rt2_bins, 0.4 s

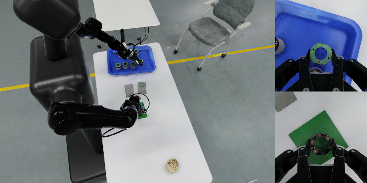R 313 3 39, 20 31 -93, 83 -56 -1, 47. L 435 400 49, 53 11 -84, 19 -98 -1, 47. Camera 169 -536 1146, 14 52 -84, 97 -25 0

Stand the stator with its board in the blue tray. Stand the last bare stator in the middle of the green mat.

0 128 128 125 128 128 128 148 128 128 123 128 128 128 148
